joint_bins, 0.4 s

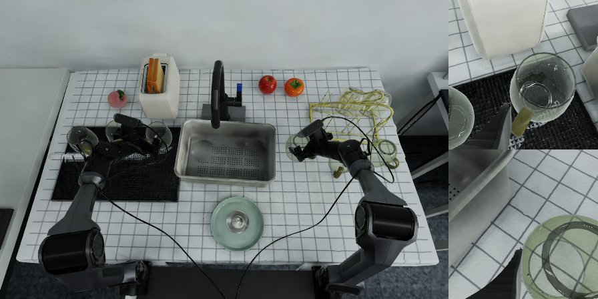R joints -7 105 -63 57 33 -85, 437 -246 86, 52 39 -76, 59 -81 -1, 85. L joints 10 89 -59 -46 31 59, 416 287 159, 64 -25 -72, -31 -95 5, 99. Camera 9 -1 937, 42 3 -91, 3 -100 -2

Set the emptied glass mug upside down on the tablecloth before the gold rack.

128 129 128 131 127 125 114 129 130 127 125 127 135 255
